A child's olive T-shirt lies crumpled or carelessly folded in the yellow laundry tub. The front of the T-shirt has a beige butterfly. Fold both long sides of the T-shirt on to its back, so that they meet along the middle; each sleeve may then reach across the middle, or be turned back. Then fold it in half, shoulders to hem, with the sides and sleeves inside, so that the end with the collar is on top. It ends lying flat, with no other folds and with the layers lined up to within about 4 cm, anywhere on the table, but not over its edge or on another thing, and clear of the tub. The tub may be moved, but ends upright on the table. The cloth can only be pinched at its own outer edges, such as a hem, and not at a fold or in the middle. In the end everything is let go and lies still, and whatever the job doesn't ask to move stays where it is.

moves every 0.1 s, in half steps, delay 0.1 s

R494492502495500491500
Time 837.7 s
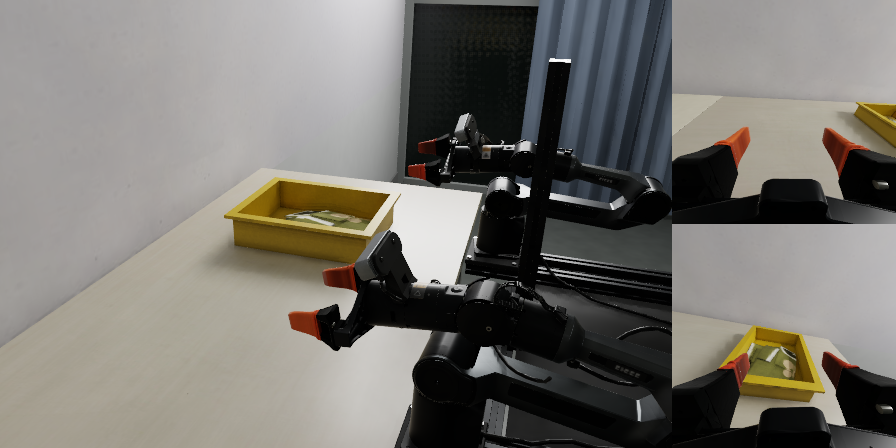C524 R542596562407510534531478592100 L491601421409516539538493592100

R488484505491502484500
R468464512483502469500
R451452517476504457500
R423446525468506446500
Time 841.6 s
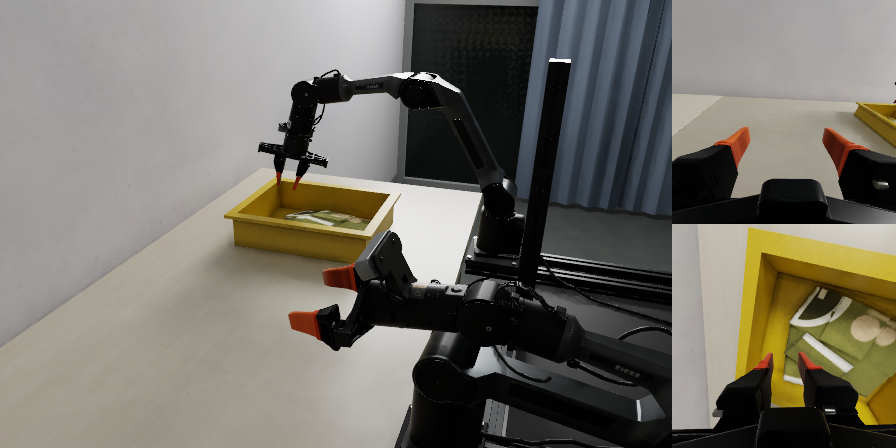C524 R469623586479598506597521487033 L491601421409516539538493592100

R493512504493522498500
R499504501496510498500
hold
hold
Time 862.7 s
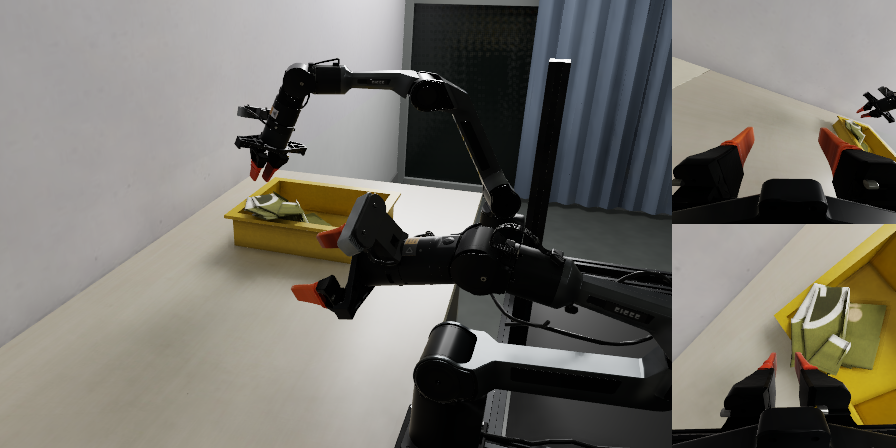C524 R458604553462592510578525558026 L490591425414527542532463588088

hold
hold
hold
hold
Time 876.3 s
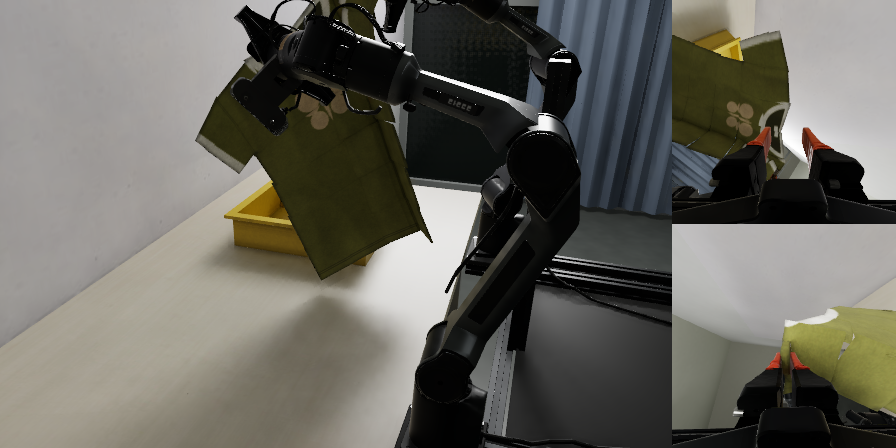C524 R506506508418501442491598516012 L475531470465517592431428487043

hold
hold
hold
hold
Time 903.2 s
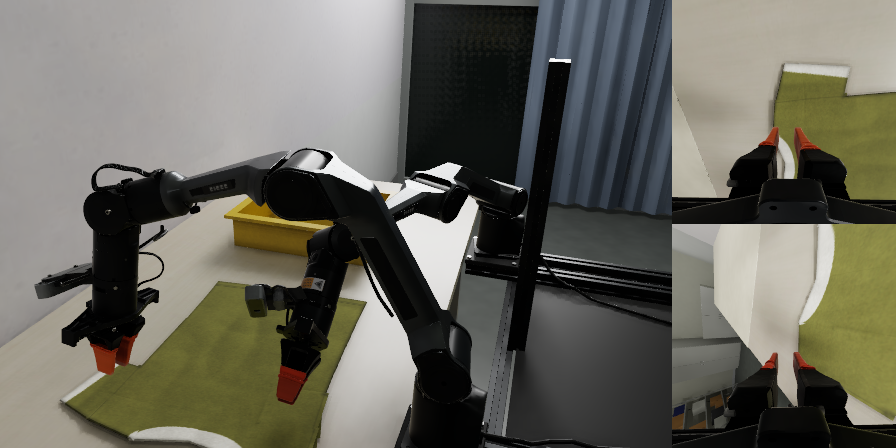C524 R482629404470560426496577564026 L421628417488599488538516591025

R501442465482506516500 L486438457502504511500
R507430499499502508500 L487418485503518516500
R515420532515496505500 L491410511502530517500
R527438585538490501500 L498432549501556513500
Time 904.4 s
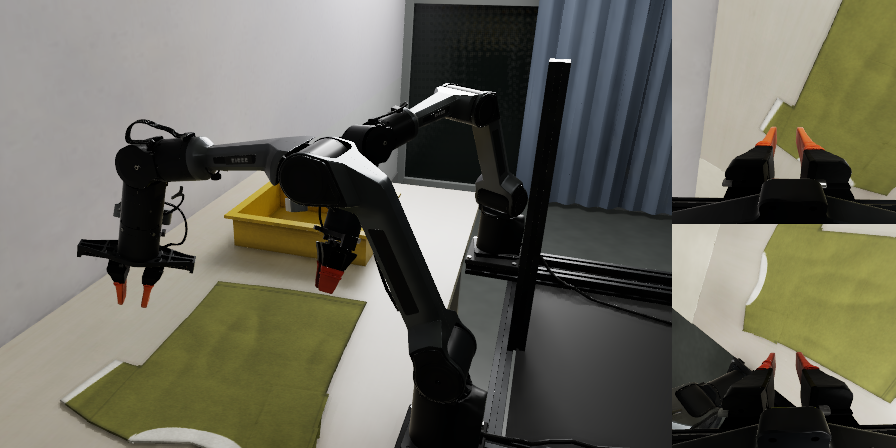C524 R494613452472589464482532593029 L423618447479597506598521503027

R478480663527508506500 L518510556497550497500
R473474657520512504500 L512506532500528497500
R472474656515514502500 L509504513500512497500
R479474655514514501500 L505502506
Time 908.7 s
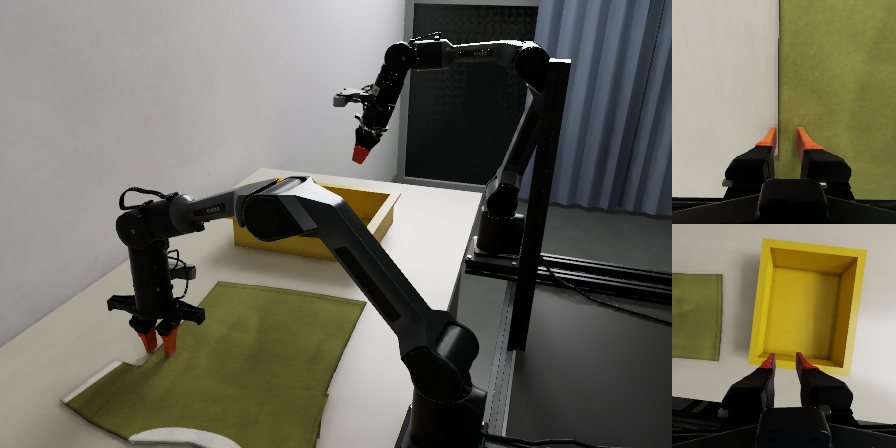C524 R511596559466594505518501598029 L427648456500600501597500475027

L491500505501498504473
L491500505501498504473
L496502504500498503487
L496502504501500501489
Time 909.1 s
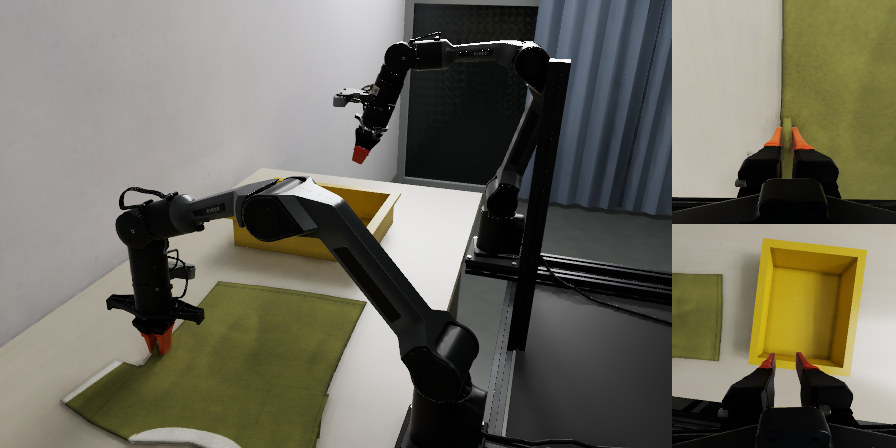C524 R511596559466594505518501598029 L426648456499600502597501476012

L497500503501500501489
L497500503501500501489
hold
hold
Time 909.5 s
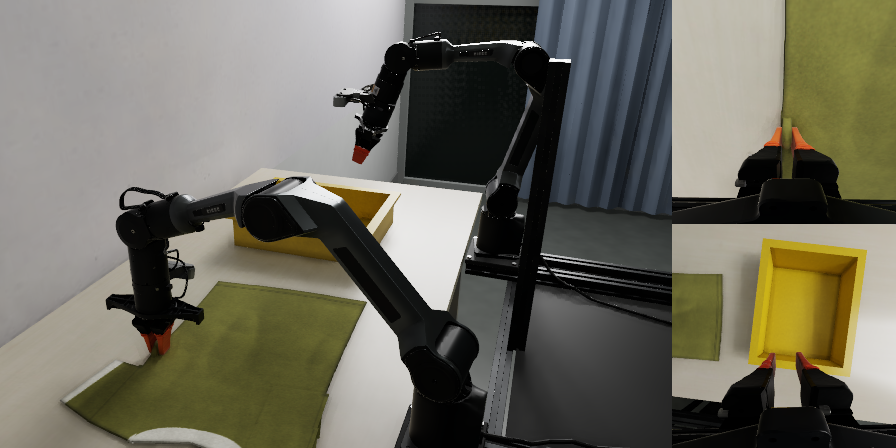C524 R511596559466594505518501598029 L426648457498600502597502476012

hold
hold
L501490499501500504490
L504478499501500507490
L509452498503500516490
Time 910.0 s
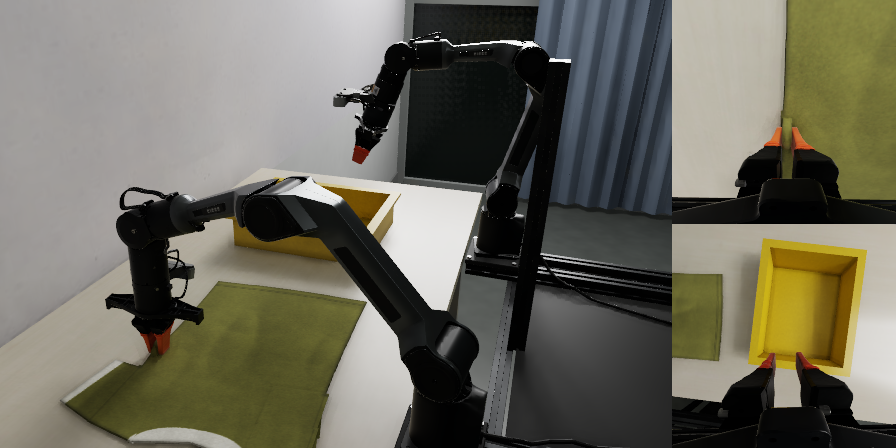C524 R511596559466594505518501598029 L426647457497600503597504476012

L513426497506500522490
L519396491508500533490
L526380487509500540490
L541382483509500543490
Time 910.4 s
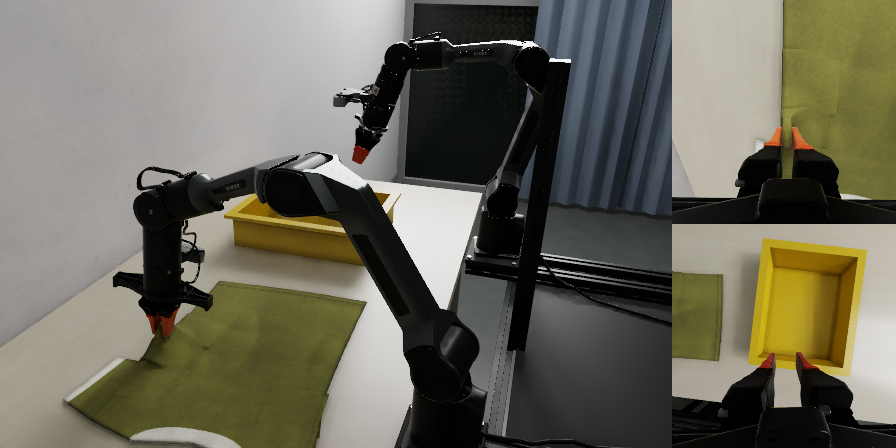C524 R511596559466594505518501598029 L430634457483598507595519477012

L552390481509500543490
L571414475509500540490
L584434471509500537490
L591470470507500532490
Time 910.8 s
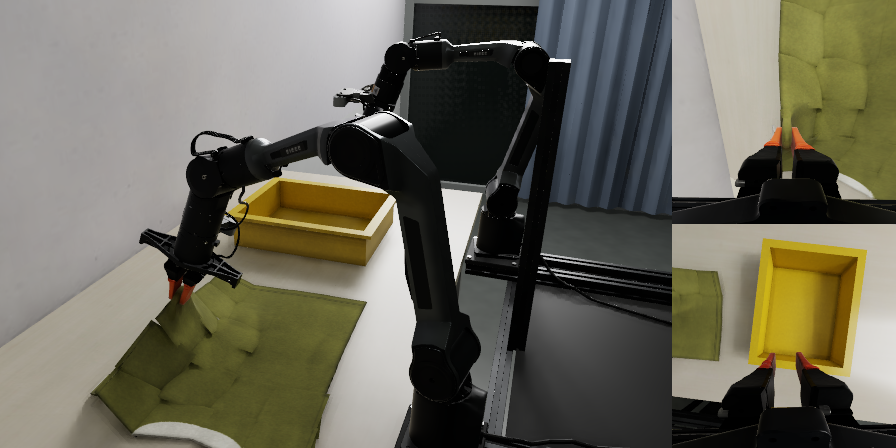C524 R511596559466594505518501598029 L441619454462591513589540478012

L593494469505500527490
L580526472504500520490
L565544477505500514490
L542556484502500509490
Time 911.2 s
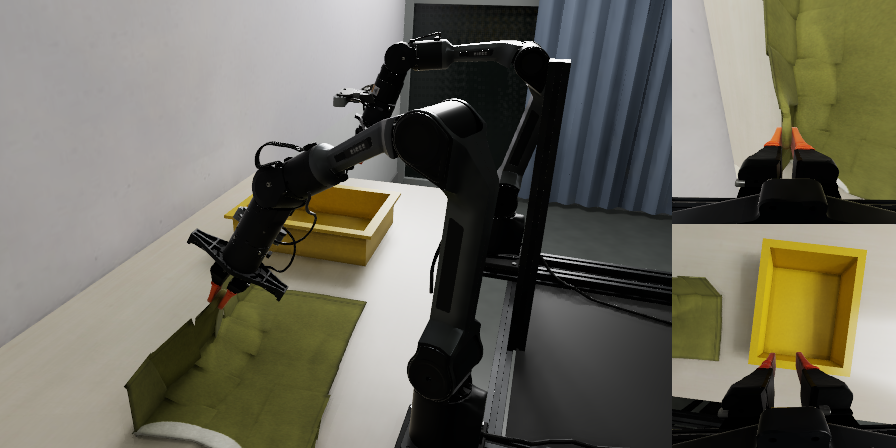C524 R511596559466594505518501598029 L456622449452586514584550479012

L529562490
L516552494503502503506
L514546495
L517528493499502499514
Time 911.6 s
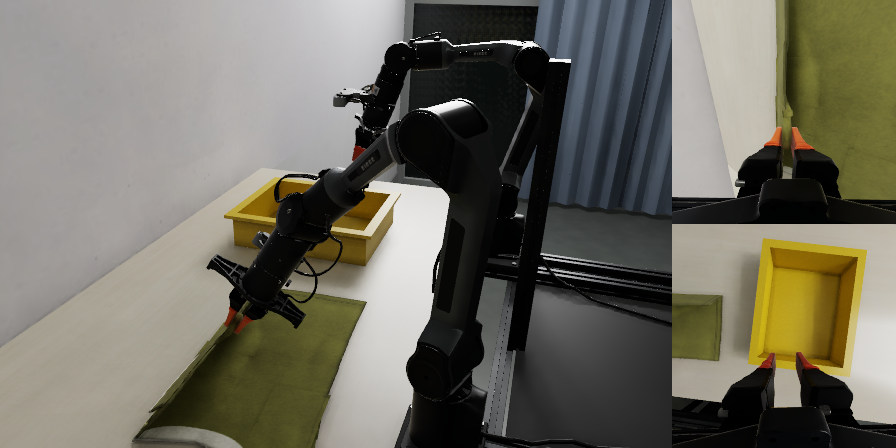C524 R511596559466594505518501598029 L460631448450585516583552480012

L522514491499502499507
L528486489497502500510
L531464486499500501507
L533446471496496496506
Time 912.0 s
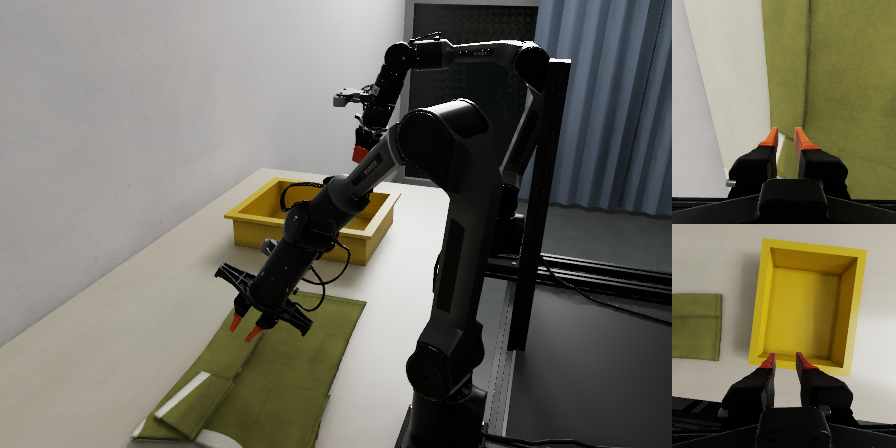C524 R511596559466594505518501598029 L463630448450585517582553479026

L537442451489494488500
L550458429488492471500
L561470415487490458500
L587490418495496440500
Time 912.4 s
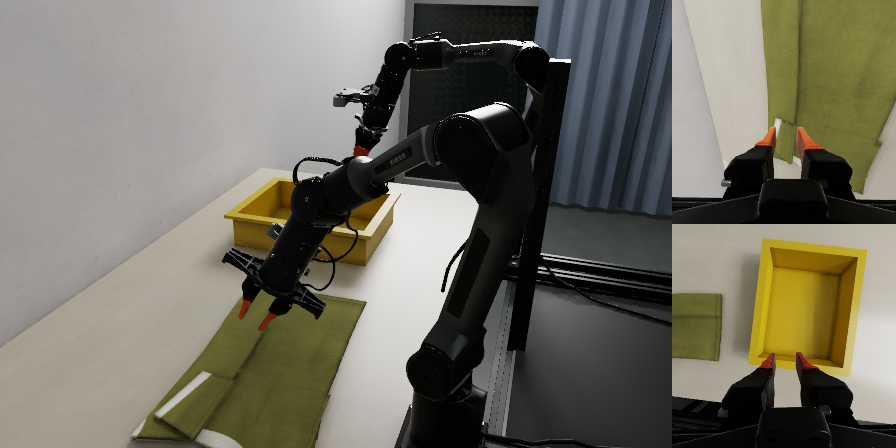C524 R511596559466594505518501598029 L470623439460591510589541481028

L611500426504502429500
L618496455517510432500
L613486480527516436500
L586480501531516454500
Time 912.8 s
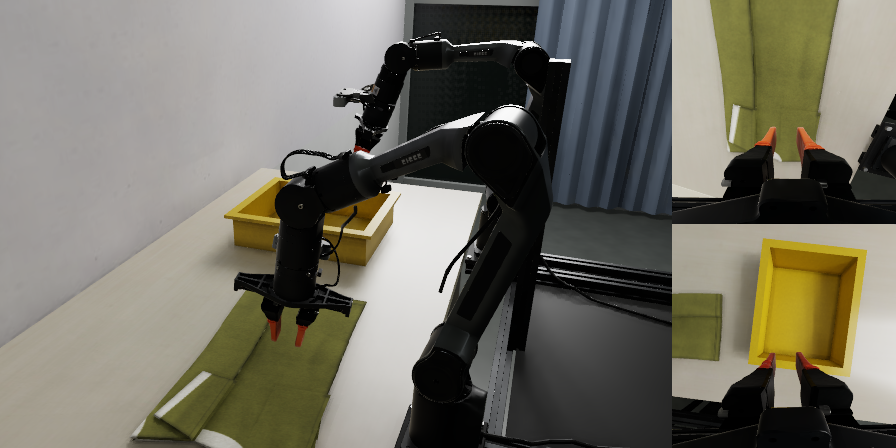C524 R511596559466594505518501598029 L486623430495599516598508481028

L566478511529516466500
L539482511519510483500
L522488504510506491500
L514492501504502496500
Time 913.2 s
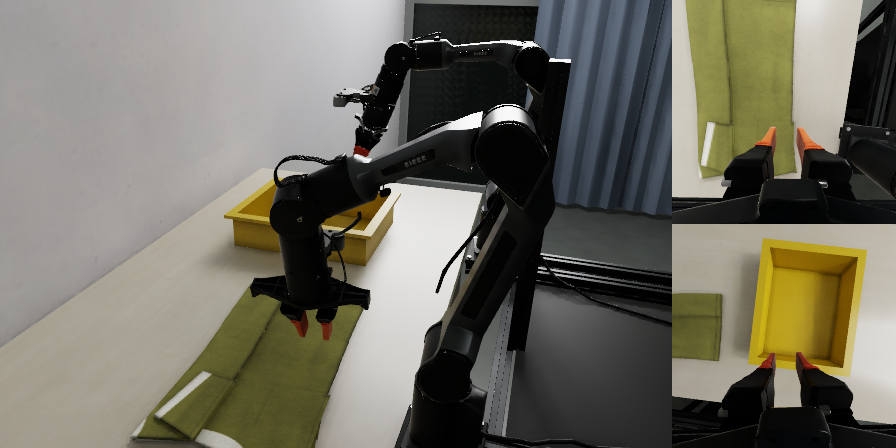C524 R511596559466594505518501598029 L493621431509596528597498476028

L511494498
L511494498
L511496498
L510496499
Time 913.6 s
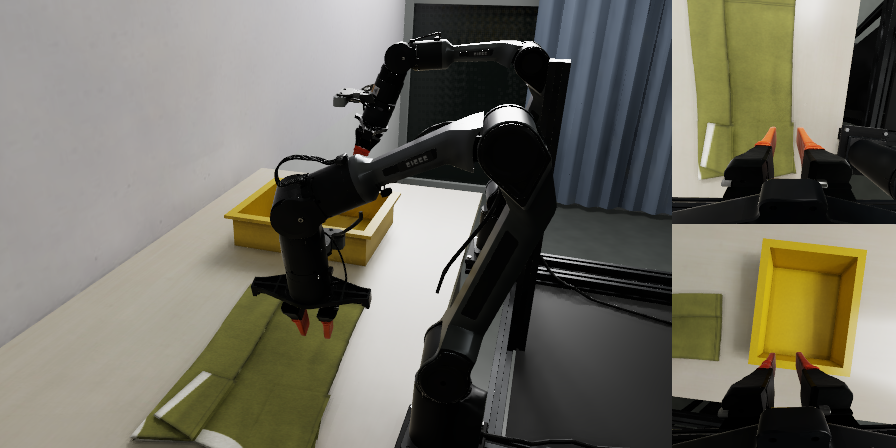C524 R511596559466594505518501598029 L493620431510595529597497476028

L507498499
L504500499
hold
hold
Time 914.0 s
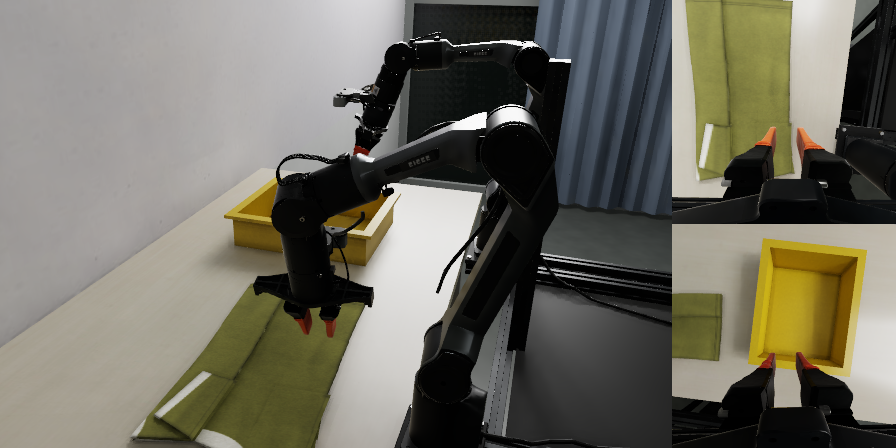C524 R511596559466594505518501598029 L494620431510595529597497476028

hold
L503512503
L505524506
L507552517
L506576524
L504592531
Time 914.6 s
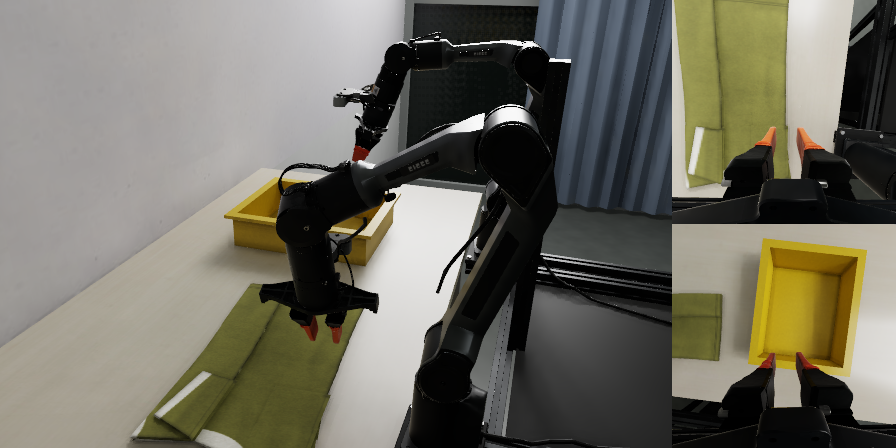C524 R511596559466594505518501598029 L497626433512595529597495476028

L504598534
L501590531
L498580525500498506500
L496560520500498506500
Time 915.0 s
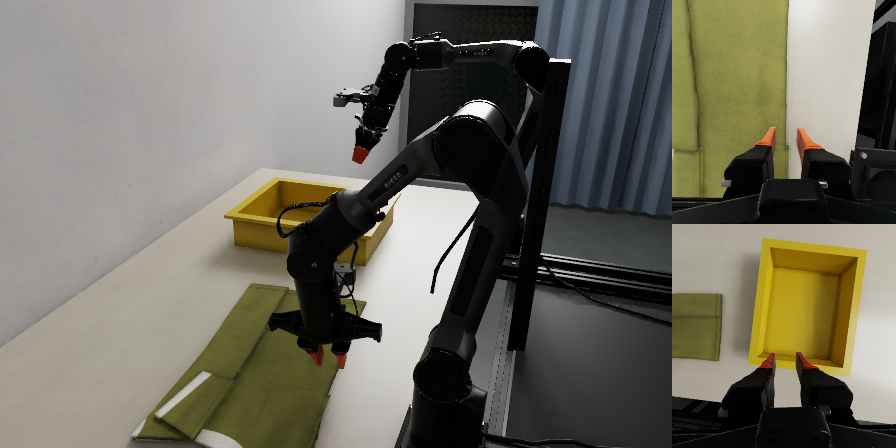C524 R511596559466594505518501598029 L498641437511595529597496476028

L496546514
L497532508
L497524505
L497516503
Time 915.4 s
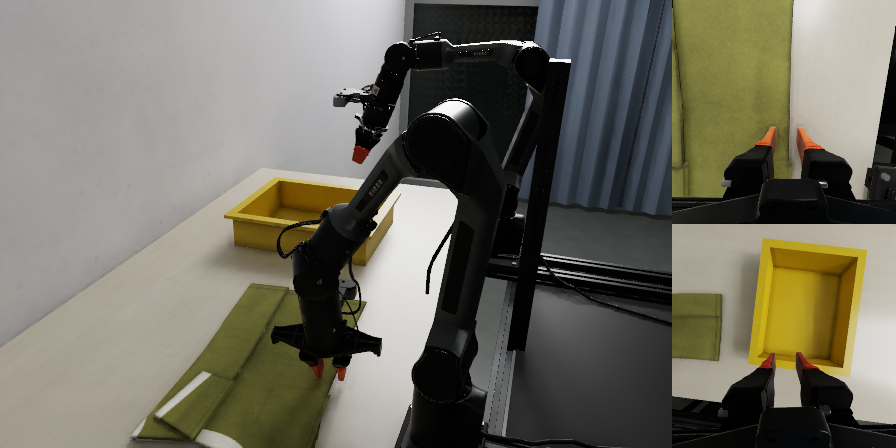C524 R511596559466594505518501598029 L498646439510595530597497477028

L497510500
L499508499499502501472
L499508499499502501472
L499508499499502501486
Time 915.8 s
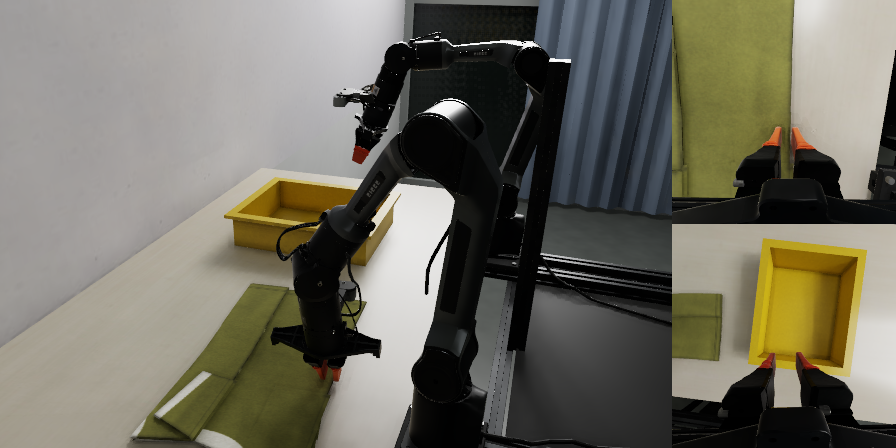C524 R511596559466594505518501598029 L498646440510595530597498477012

L499506499499500501489
L500504500499500501489
L501502499499500501489
hold
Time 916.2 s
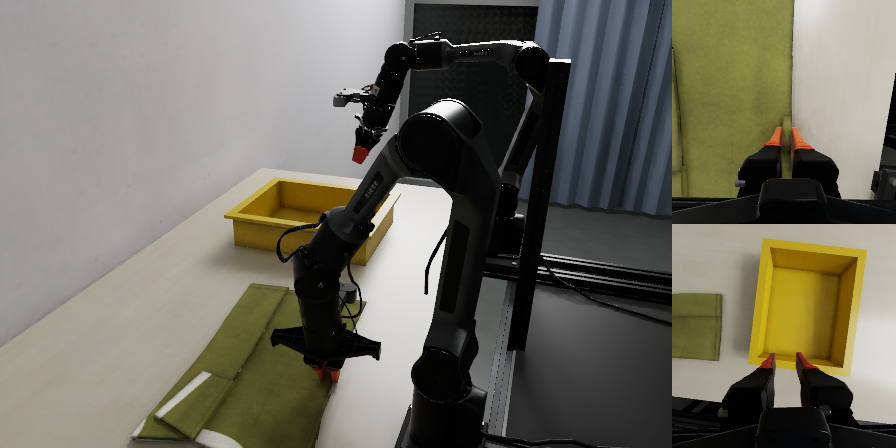C524 R511596559466594505518501598029 L498647440509595529597498476012

hold
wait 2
L500490500
L497478500
L491450502499500499490
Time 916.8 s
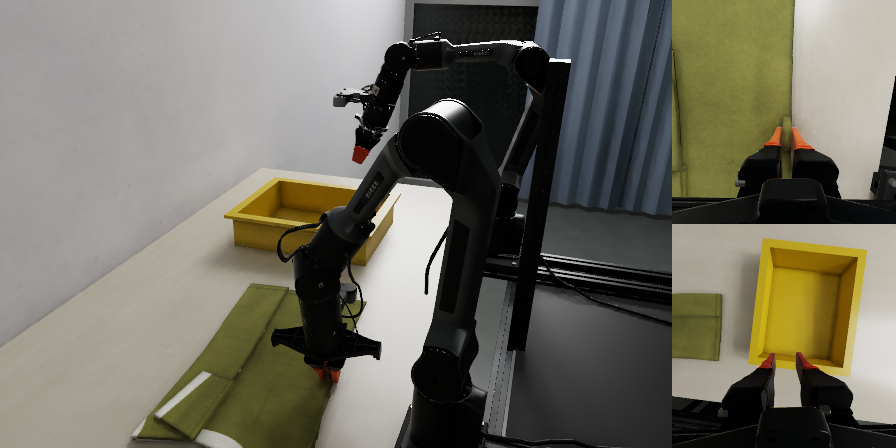C524 R511596559466594505518501598029 L498647440509595529597498477012

L487424506
L475396508500500497490
L467380508500498494490
L451382511499498493490
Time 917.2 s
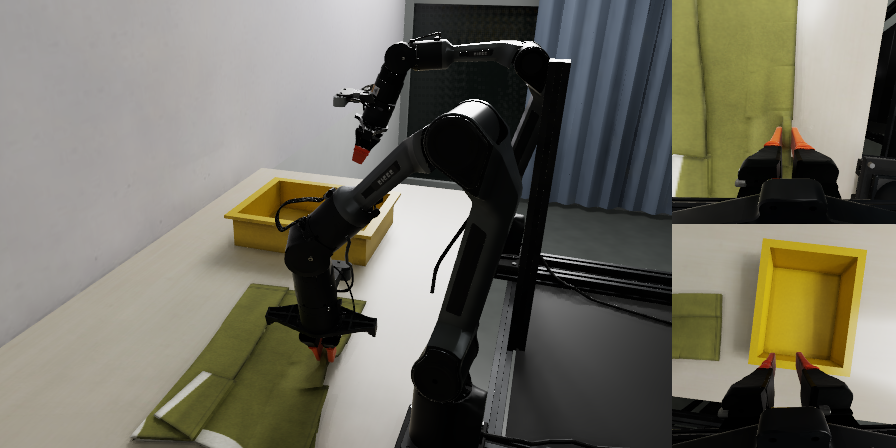C524 R511596559466594505518501598029 L495633441510595529597496477012

L438390512498498494490
L423418515
L411444517496496496490
L411484517496498493490
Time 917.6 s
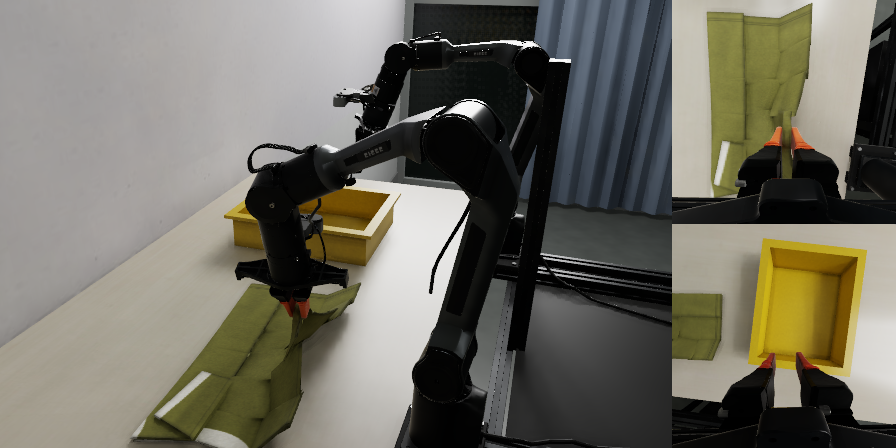C524 R511596559466594505518501598029 L482619445512595529597495478012

L415512516498498491490
L437538507498500491490
L456550504496502493490
L473548503499504496504
